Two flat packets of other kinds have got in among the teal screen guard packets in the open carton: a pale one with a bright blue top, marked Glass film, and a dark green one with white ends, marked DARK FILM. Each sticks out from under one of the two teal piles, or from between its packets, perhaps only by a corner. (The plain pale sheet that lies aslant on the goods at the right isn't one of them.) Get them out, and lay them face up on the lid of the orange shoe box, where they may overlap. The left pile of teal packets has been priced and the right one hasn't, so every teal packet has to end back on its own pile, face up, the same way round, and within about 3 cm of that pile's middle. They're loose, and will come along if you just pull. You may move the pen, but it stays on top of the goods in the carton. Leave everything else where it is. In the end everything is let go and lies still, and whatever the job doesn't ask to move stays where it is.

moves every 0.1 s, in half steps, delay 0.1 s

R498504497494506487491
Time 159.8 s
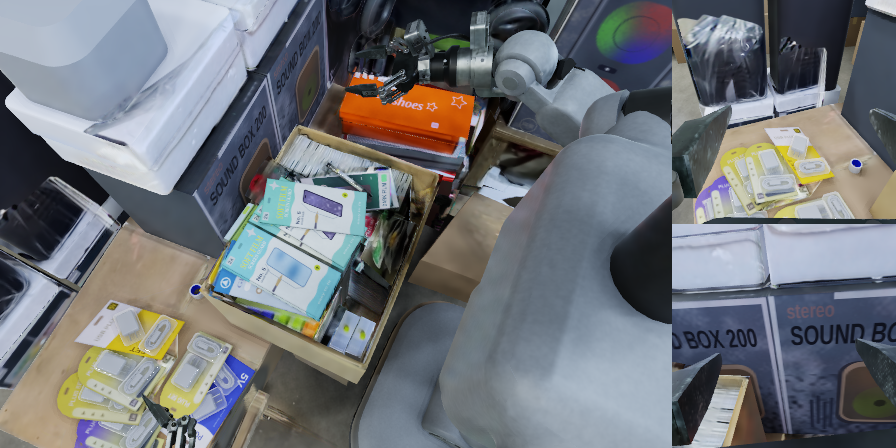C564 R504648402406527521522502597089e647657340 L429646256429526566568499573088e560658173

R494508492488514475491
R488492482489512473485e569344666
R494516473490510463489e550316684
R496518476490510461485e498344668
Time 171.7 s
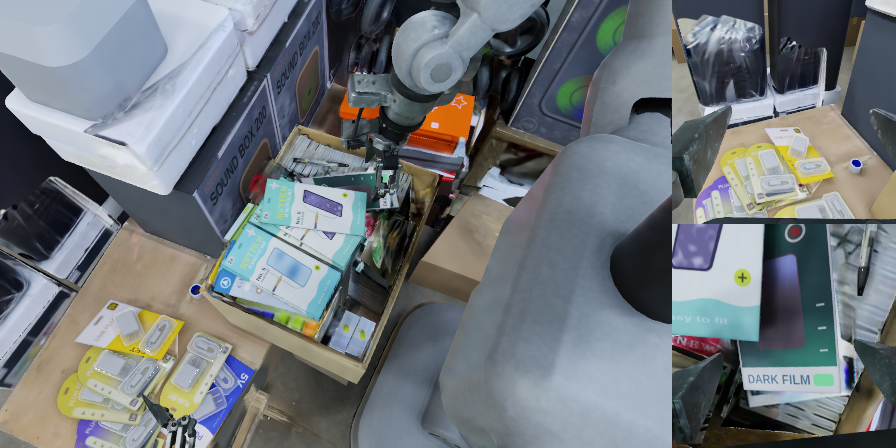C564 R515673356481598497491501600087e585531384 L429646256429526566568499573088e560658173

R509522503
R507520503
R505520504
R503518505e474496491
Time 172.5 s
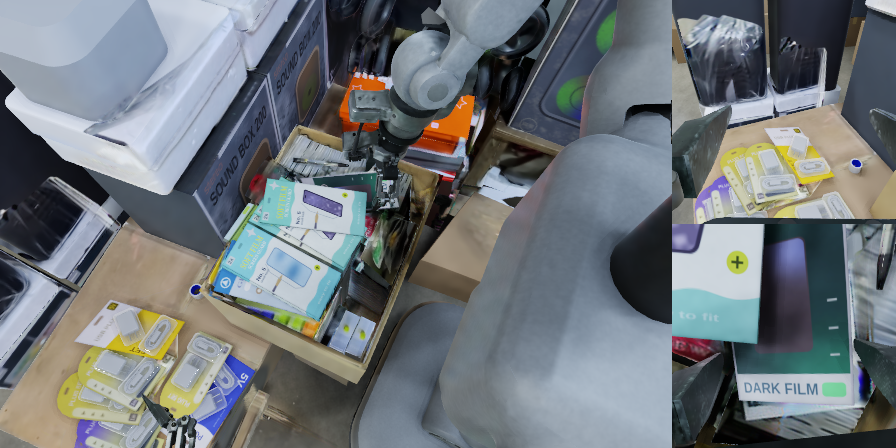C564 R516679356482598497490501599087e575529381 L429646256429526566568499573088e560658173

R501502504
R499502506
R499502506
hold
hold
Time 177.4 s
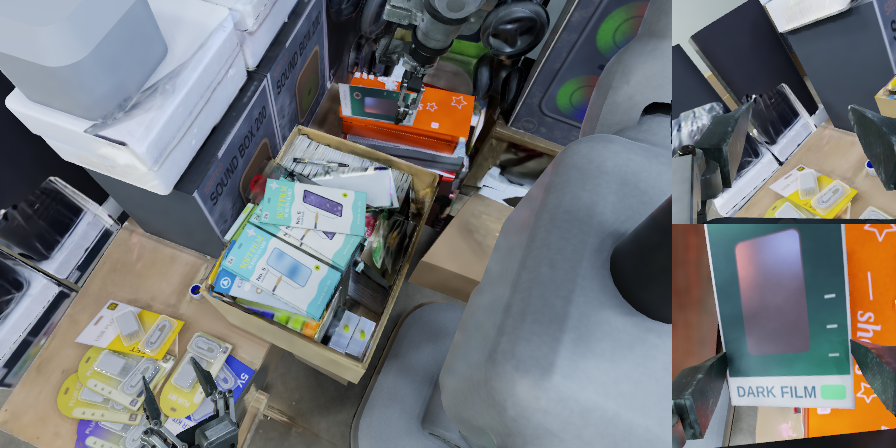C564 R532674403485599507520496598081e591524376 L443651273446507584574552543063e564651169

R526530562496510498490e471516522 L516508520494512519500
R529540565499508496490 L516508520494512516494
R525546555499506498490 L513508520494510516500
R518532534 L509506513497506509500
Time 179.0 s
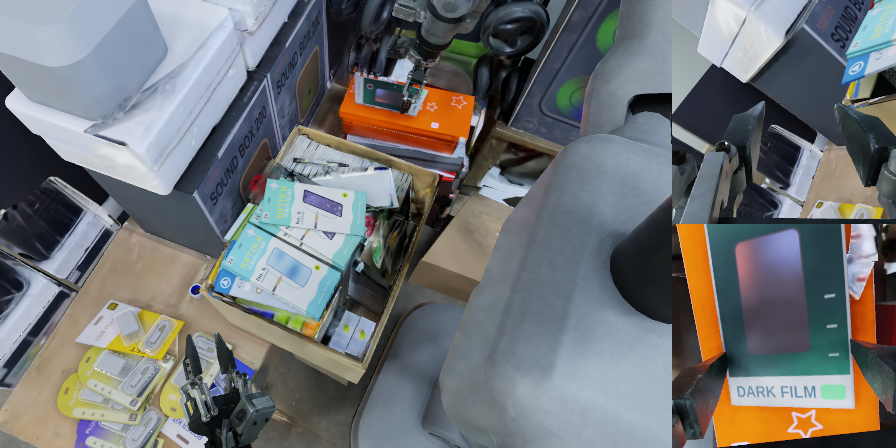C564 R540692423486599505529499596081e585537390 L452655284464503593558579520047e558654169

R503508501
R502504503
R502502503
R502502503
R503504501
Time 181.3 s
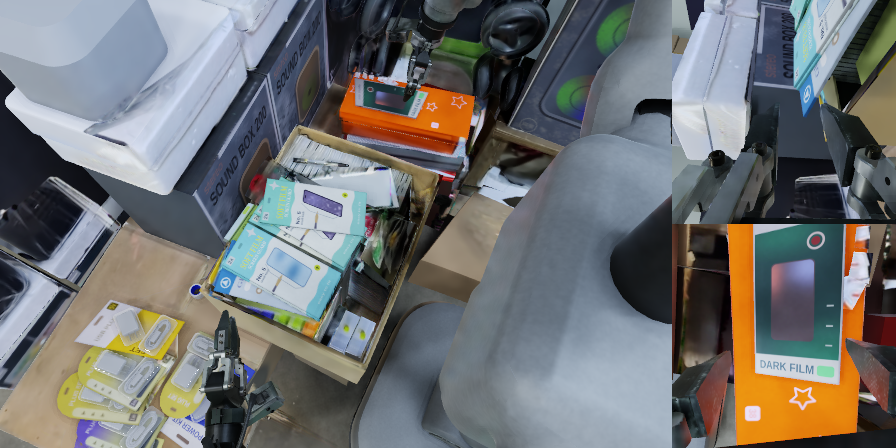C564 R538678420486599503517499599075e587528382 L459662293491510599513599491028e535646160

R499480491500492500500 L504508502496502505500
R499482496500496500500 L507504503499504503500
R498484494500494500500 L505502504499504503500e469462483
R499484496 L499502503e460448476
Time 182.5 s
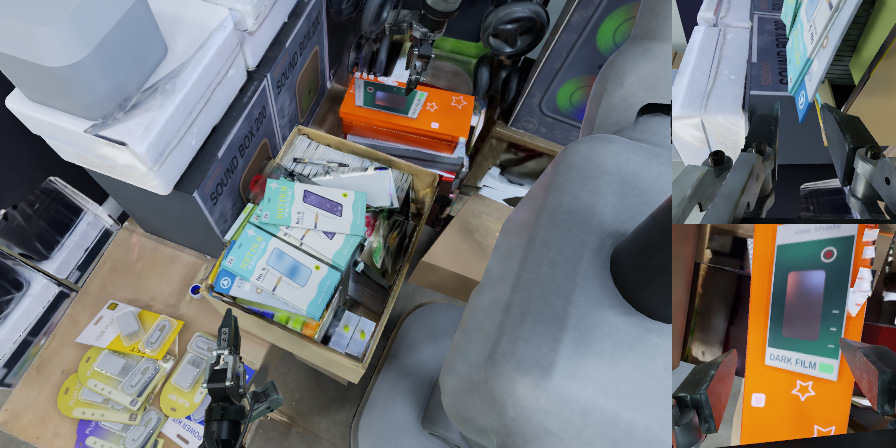C564 R537671418486599502509499600071e587524376 L460663294494512599507599488028e523633153

hold
hold
hold
hold
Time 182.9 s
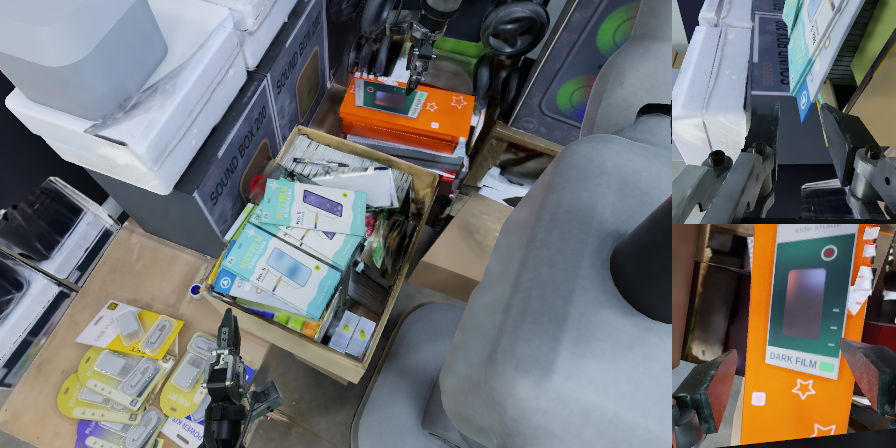C564 R538671418486599502509499600071e587524376 L460663294494512599507599488028e523632153

hold
R485490478499498503489
R472480456496494505489
R465476444496492505482 Le469458490
R465476444496494505488 Le458444488
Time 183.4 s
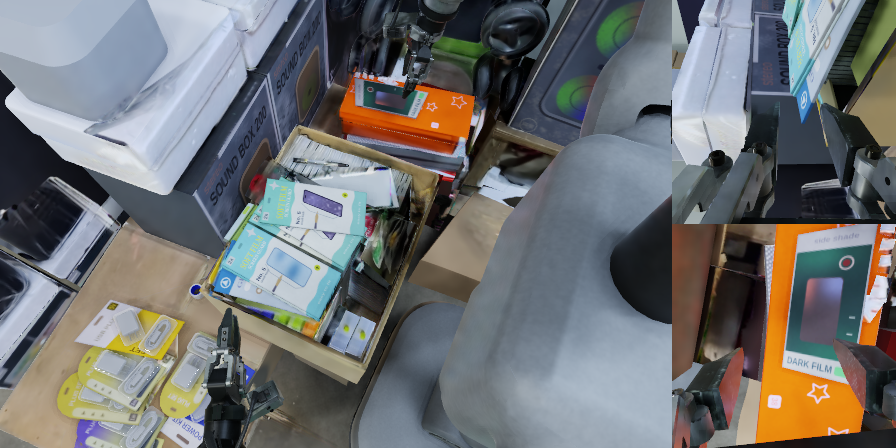C564 R534669412484599500507501600060e588522374 L459663294494512599507599489028e522631153

R463476443495494506483 L504506499
R465476444495492506488
R465476444497492507482 Le465456495
R463476443497494507487 Le457444493
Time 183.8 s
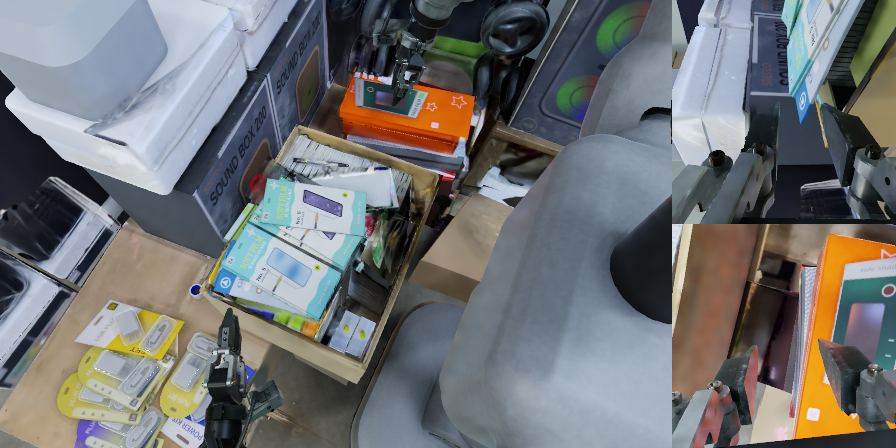C564 R527665401480598496502505600041e589520370 L460663294494512599507599489028e518626151

R465478442496494505482
R465480442496492505487
R464482440496492505482 Le472464497
R464482440496494505488 Le467458498
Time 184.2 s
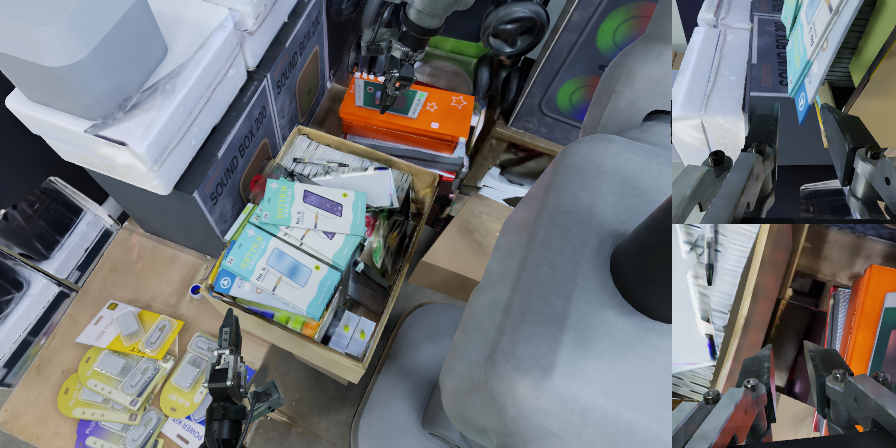C564 R520660389476597492498508600020e590518366 L460663294494512599507599488028e514621151

R463484438496492505482
R463486435496492505487
R466490439496492505495
R469492444497492507500 Le477470501
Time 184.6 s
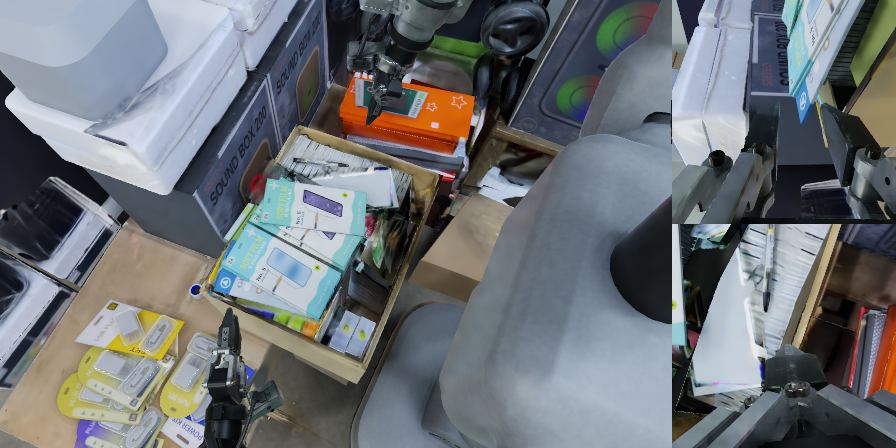C564 R513657377473595487493511599000e590517364 L460663294494512599507599488028e511617150

R467494445496494508500 Le477470501
R471496443495494506500
R471498443495492503500
R470498441495492503500
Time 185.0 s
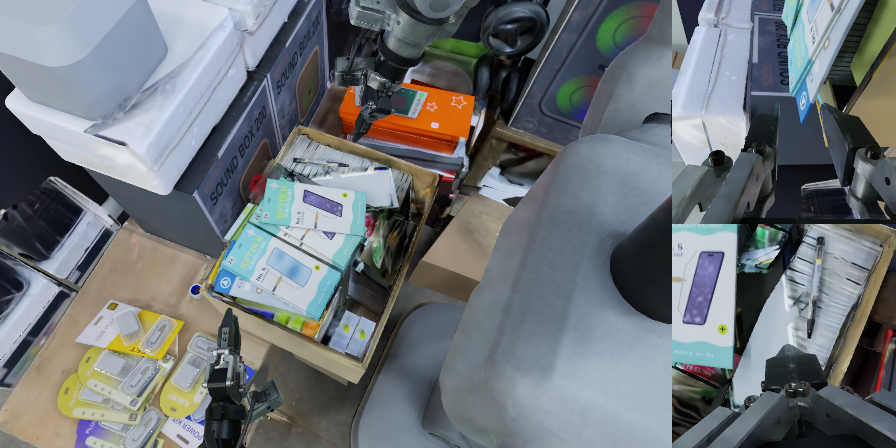C564 R507656366469593483489514598000e589516363 L460663294494512599507599488028e509614150

R467500440496492505500
R468502439496492505500 Le484480501
R472504437496492505500 Le484482501
R470504438496494505500
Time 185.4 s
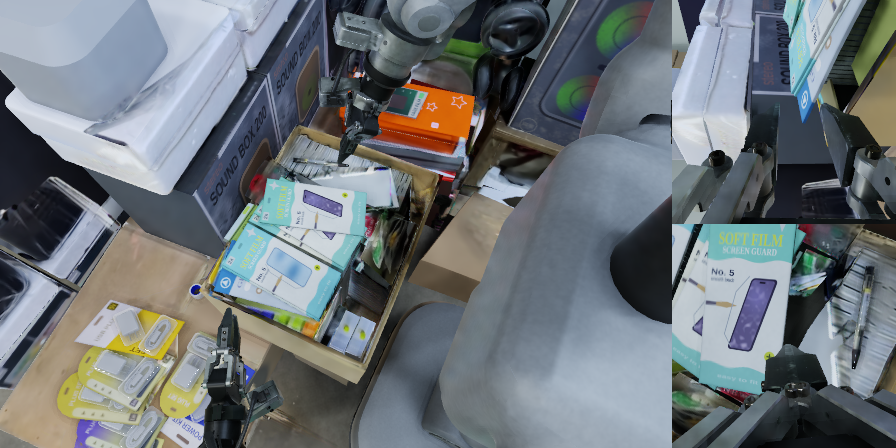C564 R500655354466592479484516597000e585517363 L460663294494512599507599488028e508612151

R471504435495494503500e475510517
R469504436495492503500e475512520
R468504432495492506500
R468504435495492506500
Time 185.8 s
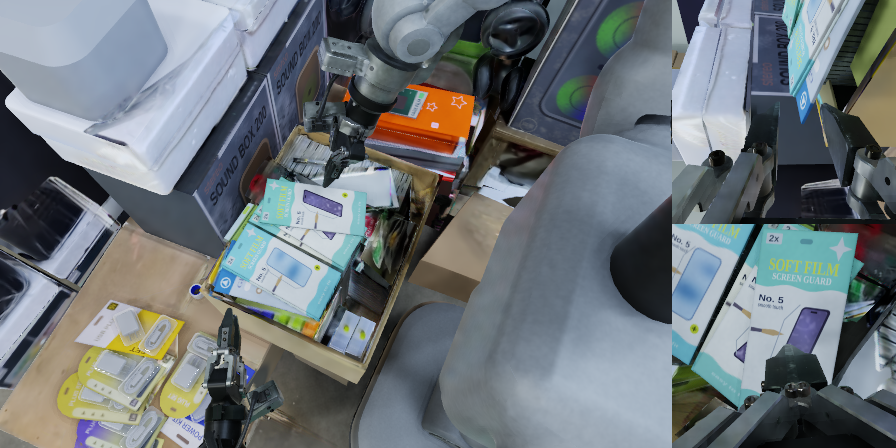C564 R493656342463589475480519596000e580518365 L460663294494512599507599488028e507611151

R472504434495492503500
R468504439496492505500 Le489488502
R466502439496492505500e464516518 L500508510500502514495e501522504
R467504438496494505500e462520523 L499518520499504527495
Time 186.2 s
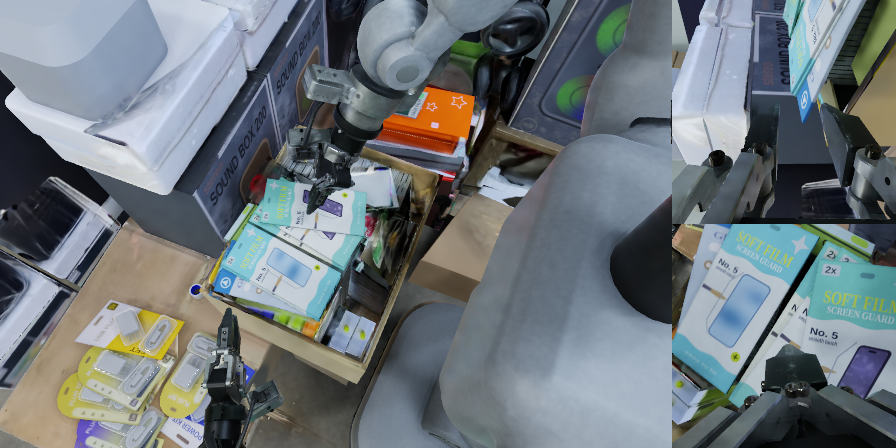C564 R487656330461587471474520594000e572519365 L460663294494512599505599488027e507612151

R465500434495494506500 L494518523500502529495
R466502436493492504500 L494514523501502530500
R467504440495492506500e457524519 L496510527502502521500
R466504443496494505500e459530528 L495508528501500509500
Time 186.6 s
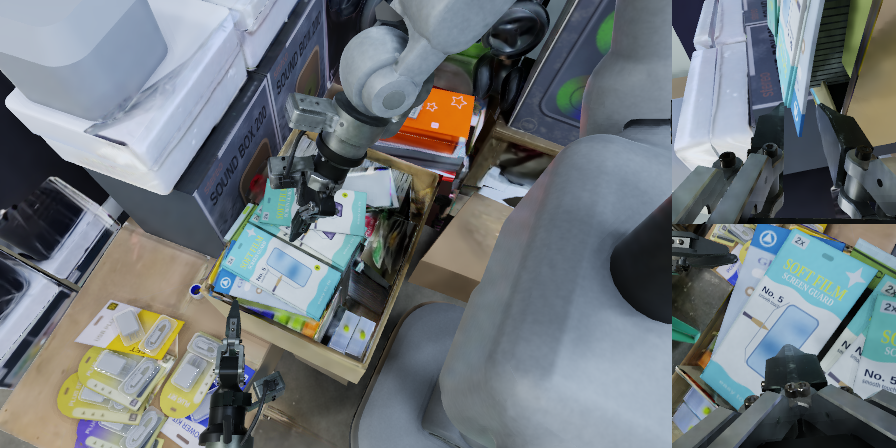C564 R480657318459585466470522593000e564522367 L460667299495511599483598488022e510624153

R468508442493494504500 L496506529
R466512446493494504500 L497504531
R471524457 L499502530
R473526468e452540523 L498500526
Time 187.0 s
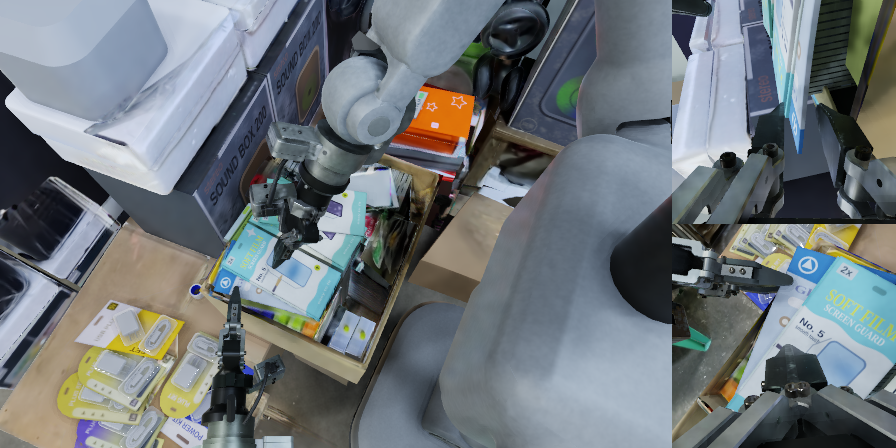C564 R474659307457582462465524591000e555527370 L459668305494511599481597488022e510633157

R479522476e463544535 L499502520
R481516476 L500500510501500502487
R483516482 L501500502500500500487e490492500
R487516487e479530519 L500500500500500500491e489488498
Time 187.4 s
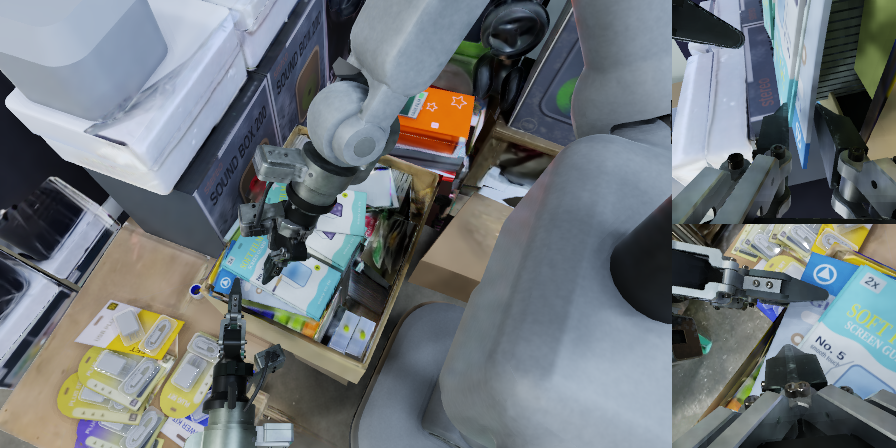C564 R470663303458582462465524591000e548533373 L459668308494511599481597488014e510636159

R489512491e485532527
R492504491
R493506497 L500498500507500500493
R494512499 L500496500512500499493
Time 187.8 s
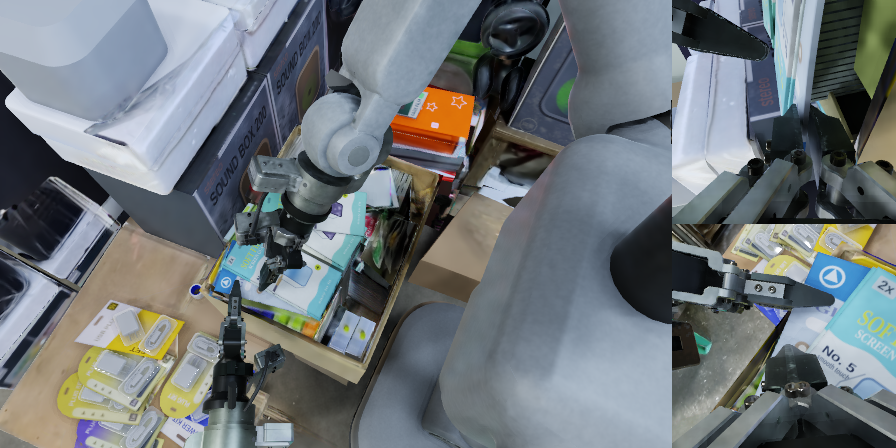C564 R469666301458582461465524590000e545538376 L459668308494509599480597490005e509636159

R494514499e490526521 L499504498512500499500
R497514499e491528523 L499506498510500500500
R498504497 L499506498
L499504498e494494499
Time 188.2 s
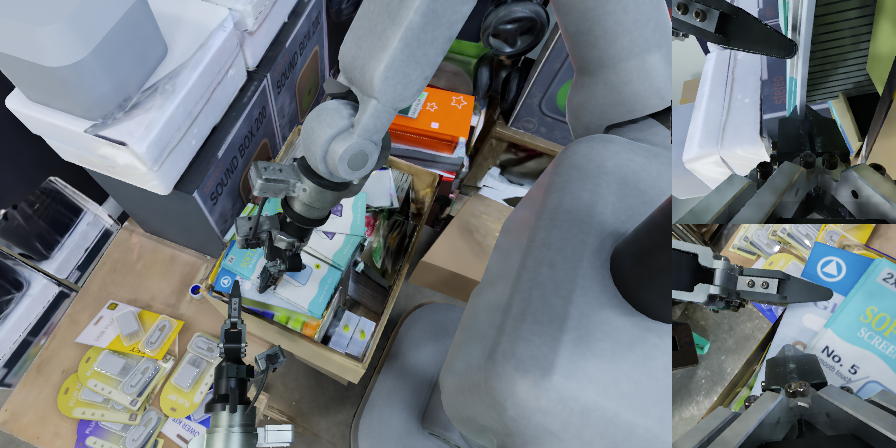C564 R468668301458582462465524590000e543541378 L459667309495502600479598497003e510639160

R496498501
R496498501
R496498501
hold
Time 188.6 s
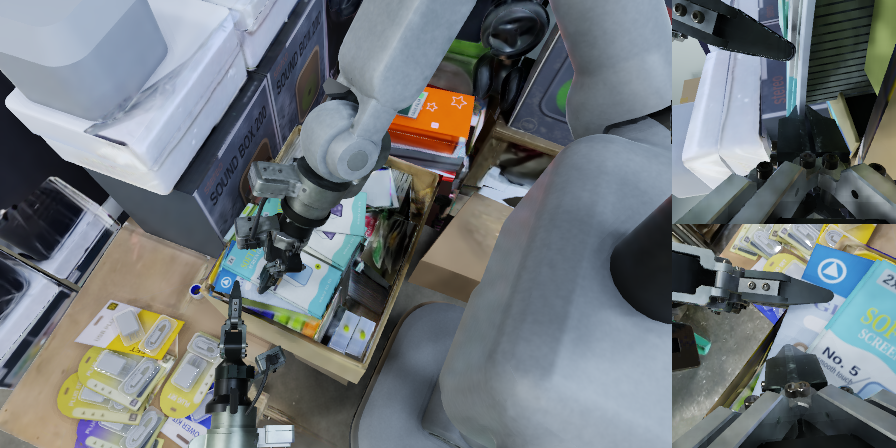C564 R468668301458582461465525590000e543541378 L459667308495502600480598497003e510638160

hold
hold
hold
R498504501
R498508501
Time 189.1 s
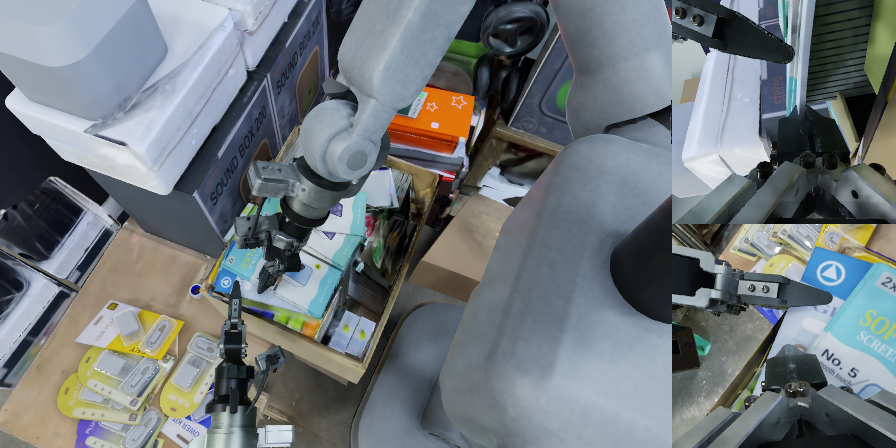C564 R468668301458582461465524590000e543541379 L459667308495501600480598497003e510638160

R498510501
R500508500
R501506502 L497500492
R501504502e500512510 L494500485
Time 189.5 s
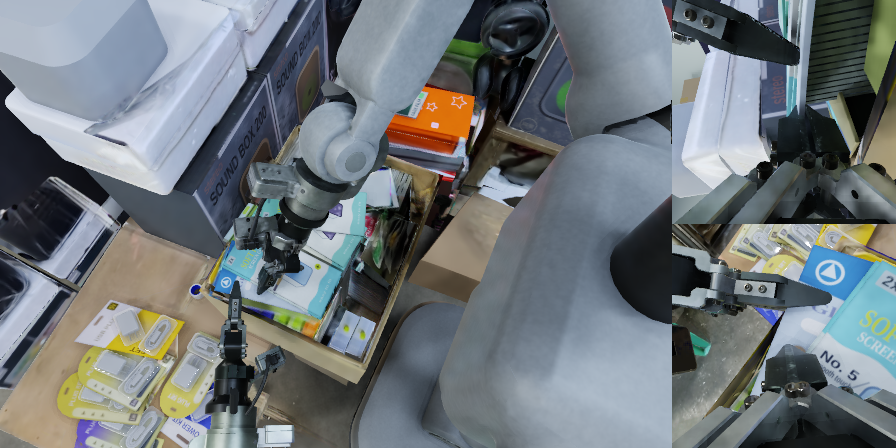C564 R467669301458582461465525590000e542542379 L459667308495502600480598497003e510637159

Re501512512 L486498466
L479494451
R501504502 L477494445
R501504502 L480494446
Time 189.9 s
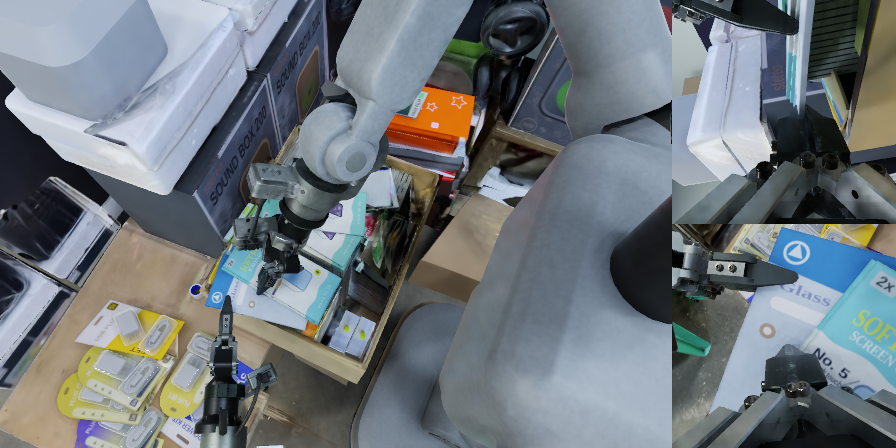C564 R467669301457582461465525590000e542544380 L456667301495502600480598497003e509631156

R502504503 L478492447
L478492447
L482492452
L485492460
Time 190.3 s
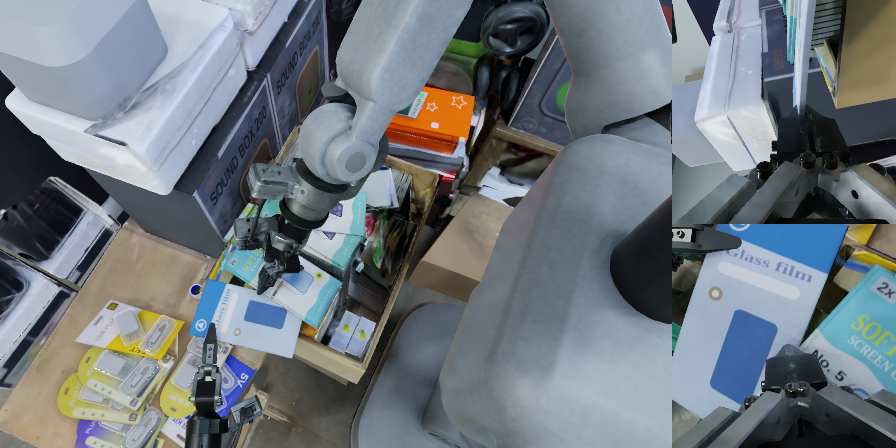C564 R467669301458582461465524590000e542544380 L451666290494502600479598497003e507621153

L488492467e488460493
L495496482e491472497
Re501508509 L498498487
Re502510511 L497496485
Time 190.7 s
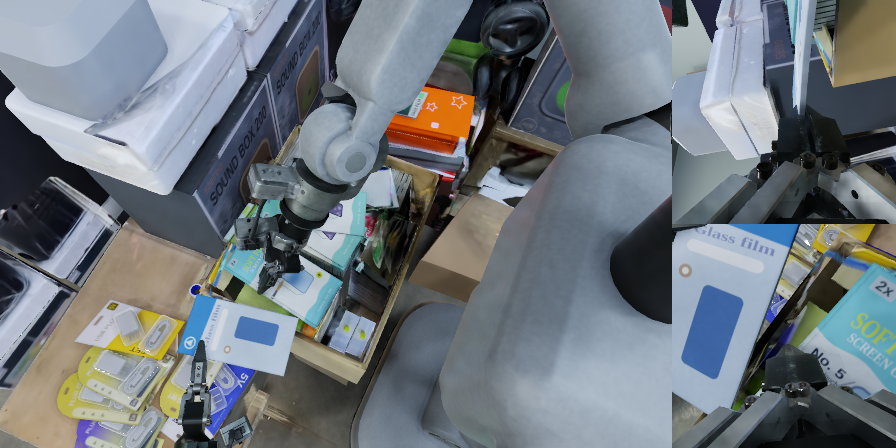C564 R468670301458582462465524591000e542544380 L449665284494502600480598497003e505614152

R498496494 L493498483
R499496496 L495500486
L497500488
L498498487
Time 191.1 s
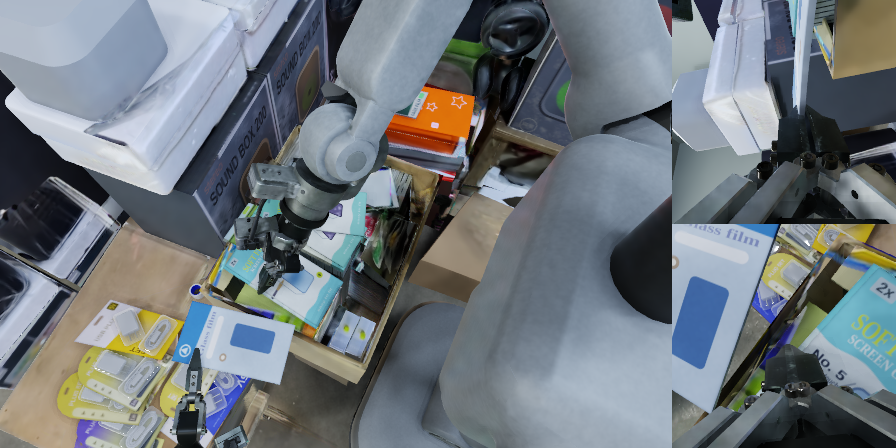C564 R467670301458582461465525590000e543545381 L448664281494502600479598497003e505611152

L497498485
L499500491
hold
hold
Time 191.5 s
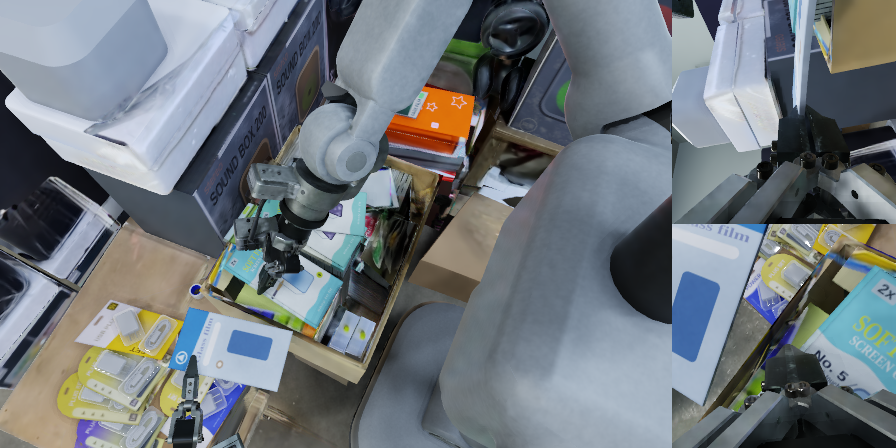C564 R467669301458582461465524590000e543545382 L447664278494502600479598497003e504609151

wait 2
R500478500488508501500 L501494502
R500456500475516502500 L501488502501498497499
R504460509468520502514 L501486502
R511474517470518501506 L506490501501500497499
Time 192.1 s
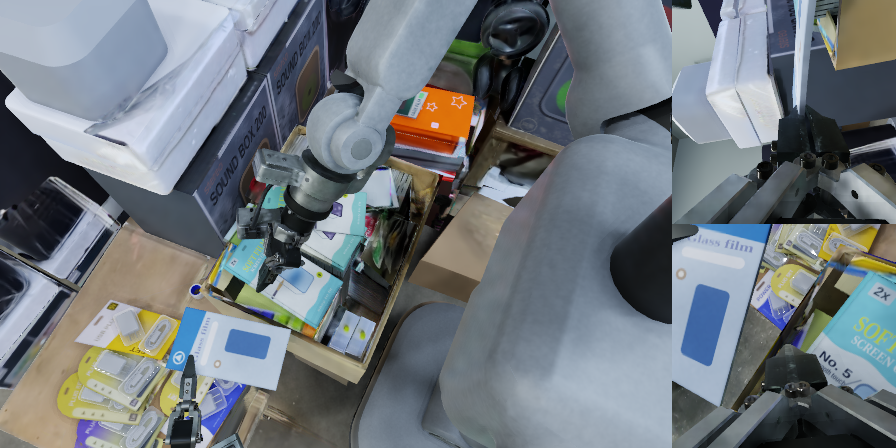C564 R468664301454577455471535589001e548547387 L446662278493501600481598497003e503607151

R519488524470520499506 L503488501503498498499
R521488524470520501500 L504488502
R522490526470520501500e570556557 L503490505501498497499
R524492525468518500500e572558553 L501488504
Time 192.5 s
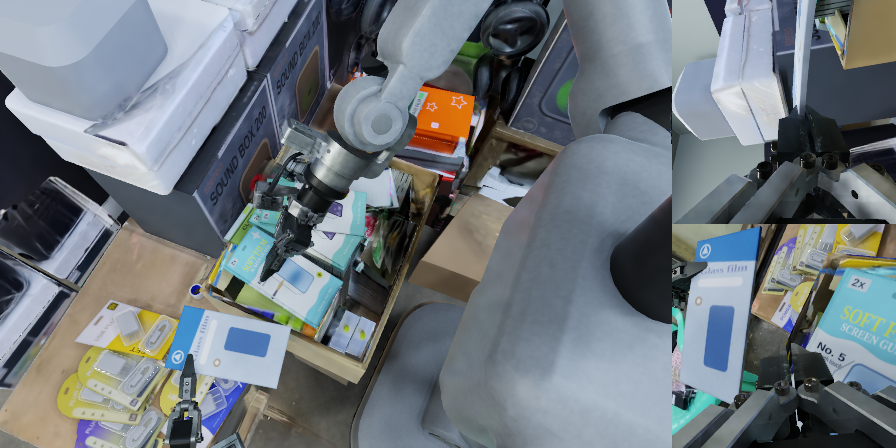C564 R470660305446565446482553583006e561555398 L446660278492500600482598498003e502603151

R521490524467518501505 L503492505502500499499
R521490527468520500505 L500492507503498498499
R521492524468520500507 L497492514505494494499
R519492521468520500500 L498492518507492493499
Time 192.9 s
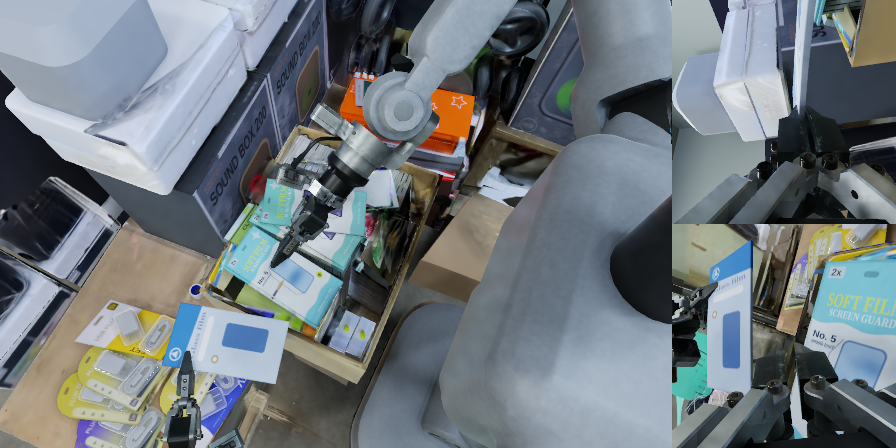C564 R474657309438551440491571570010e574565406 L446659279490499599484599499003e502603152

R515498514468520500505 L497494524509492492499
R508500509468520500500 L495498528508490490499
R508504504468518500505 L494498531508490490499
R506504505468518500500 L495498532509492492499
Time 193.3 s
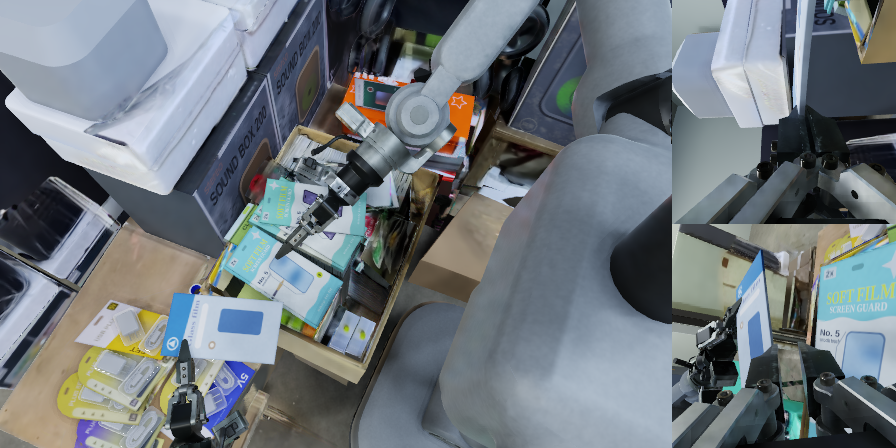C564 R476654311429536439498585553016e583575410 L444659284482495598491600503003e505610151

R506506505470518499506 L493498532510490490499
R504504502470518499500 L491498530510490490499
R503502501468518500506 L493498532509490492499
R504504499470518501500e504558507 L491498530509490492499
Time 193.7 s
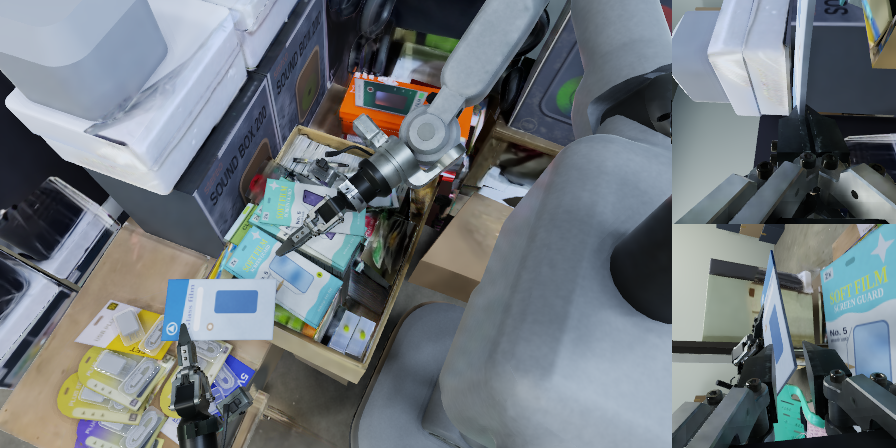C564 R476654312421522443503595533022e584584412 L442659290474491596498600509003e509622153

R503506501470518501505e503564505 L494498531509492492499
R502504503468518500500 L493498532508490490499
R486510493482510498500 L496496519505494494499
R472512480 L504494509
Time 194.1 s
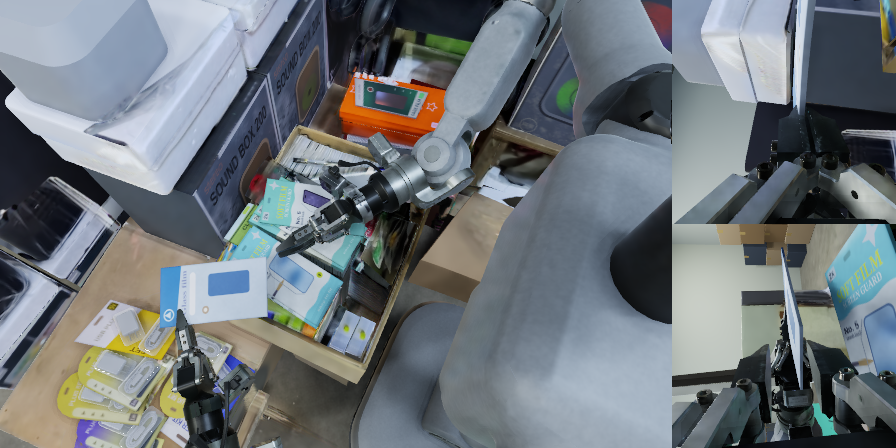C564 R476654312414510450504599512027e583594413 L440660295467488593503599514003e511631155

R465504478 L499496503
R479502487e487522499
R484504491e497524499
R482502495
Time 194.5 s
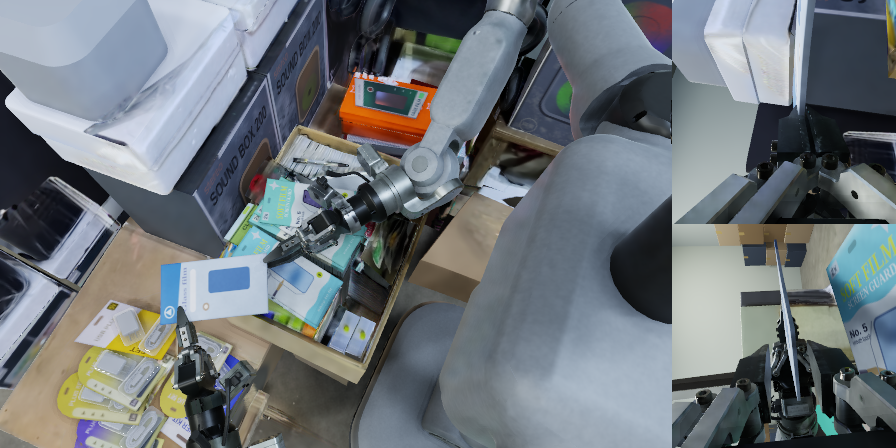C564 R472655309414510449505599511027e577598412 L440659296467487593504599515003e511631156

R481502494
R483502492
R486504493
R486504493
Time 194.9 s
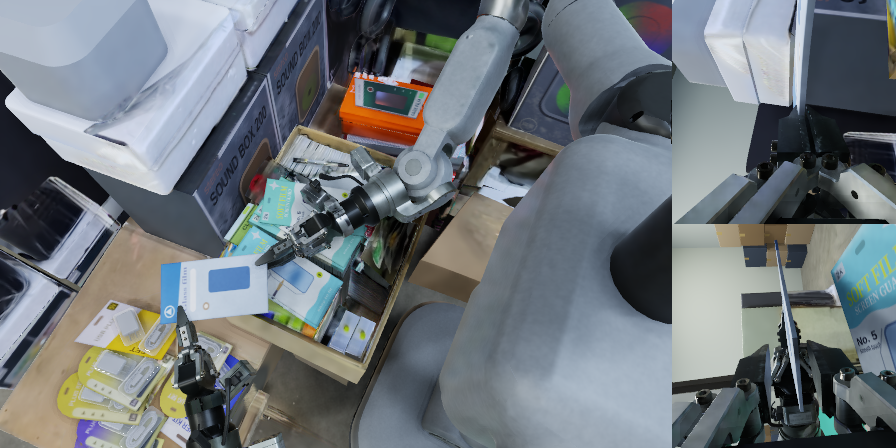C564 R468655307414509450505599510027e574600412 L440659296467487593504599515003e511632156

R486504493e489516498
R488504496e496516498
R493502497500500500473
R497502499500500500473
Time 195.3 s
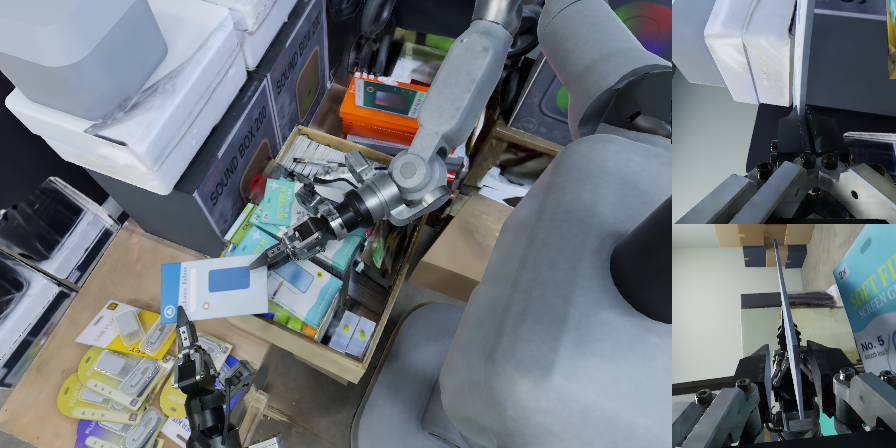C564 R466655306414510450505599510022e573602411 L440659296467487593504599515003e511632156

R497500499500500500483
hold
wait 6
L500502500500500500529
L500502500500500500529
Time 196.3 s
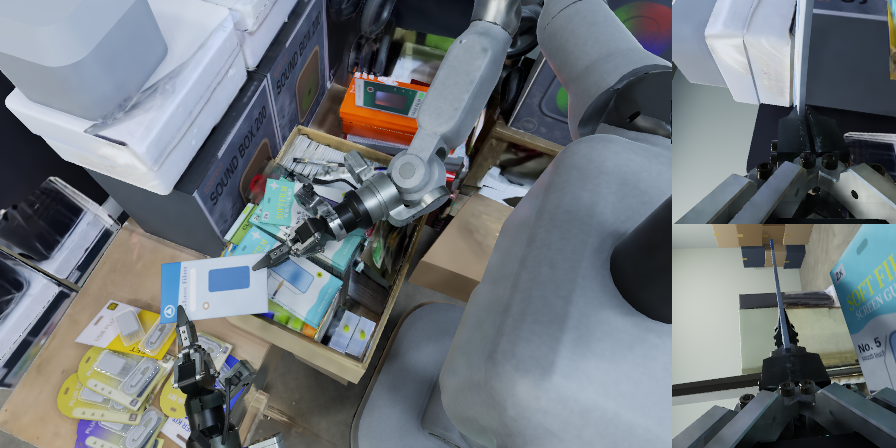C564 R466656306414510450505599510003e573602411 L440659296467487593503599515005e511632156

L503500501500500500522
R503506501 L503498501500500500507
R503506501 L504498502
R503506501
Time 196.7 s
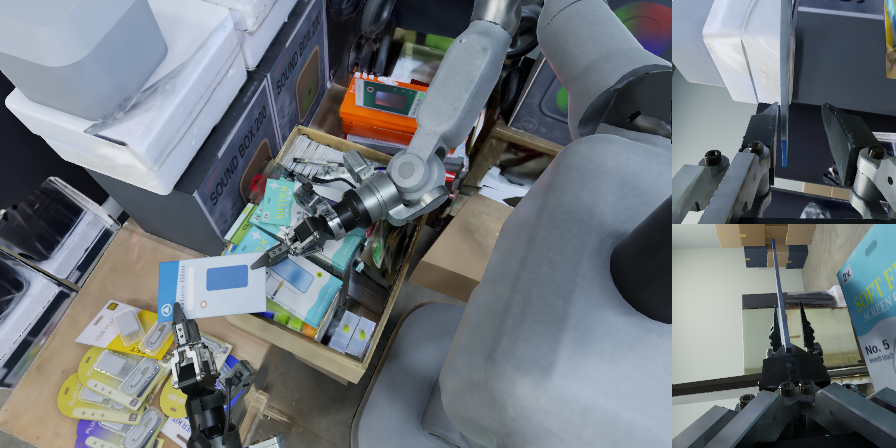C564 R466655306414509450504599510003e573602411 L440659296466488593504599514030e511632156

R503504501
hold
R506502508 L505500482500500500506
R511500517 L512502465500500500506
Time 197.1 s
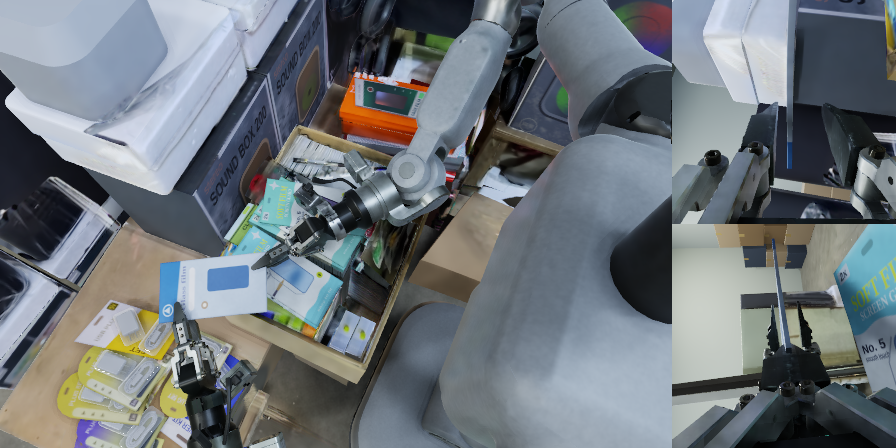C564 R466655306414510450505599511003e574602411 L441659295467487593504599515031e511631155

R521498539500506500498 L515506458500500500511
R532496554499510498498 L516504460500500500508
R537498562498510497498 L511492466499500498508
R535496563498510497498 L511480473
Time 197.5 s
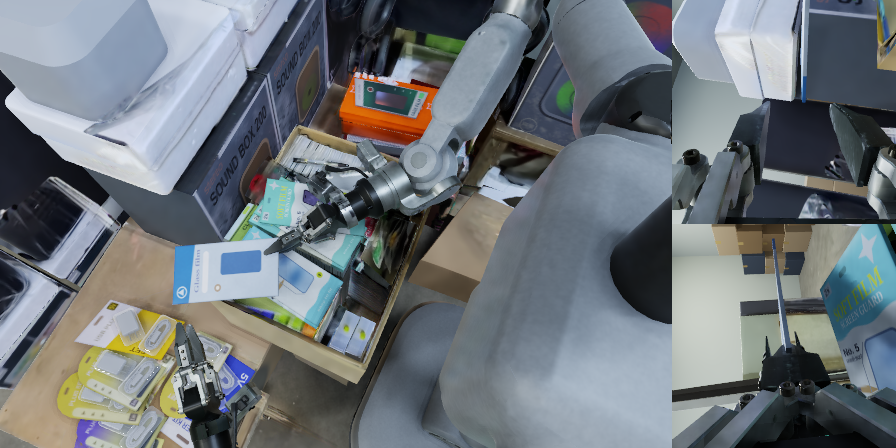C564 R471655314412510453506599510003e584600412 L443659287466487593503599515042e510620152

R535496566498512497498 L512460482
R537496565498512497498 L511450488
R537496565498512497498 L512446492
R537496565498512497498 L514450493
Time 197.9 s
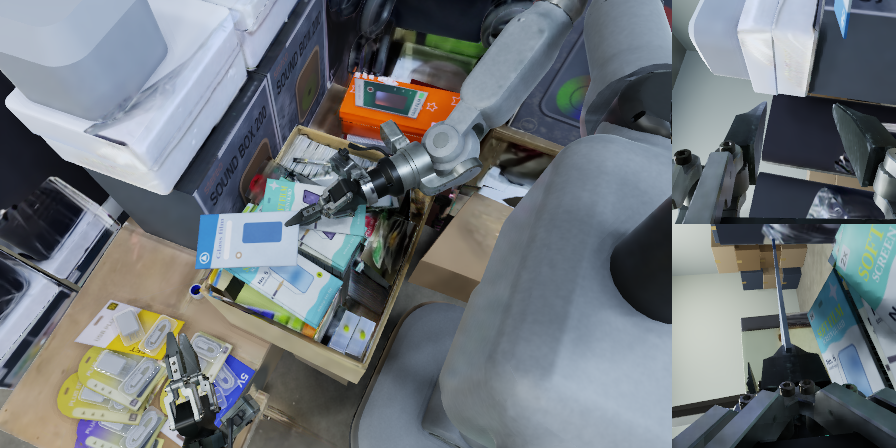C564 R479655326410512459509599508003e602597411 L444649283465486593503599516045e502601152

R537496565498512497498 L513476498
R535496566498512497498 L511502502
R535496566498512497498 L502506499
R536494567498512497498
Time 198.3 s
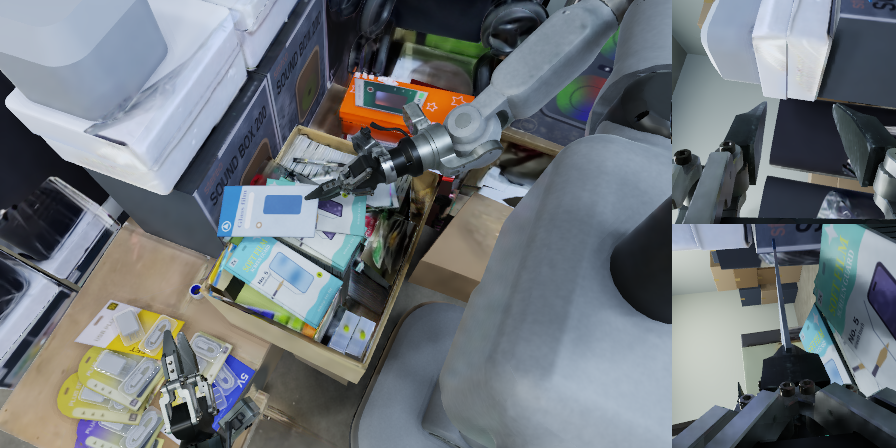C564 R486655338407514465513599505003e622595405 L445645282467487593504599515045e491584158

R536494567498512497498
R534492568499512498498
R535494566499512498498
R536498567499514498498
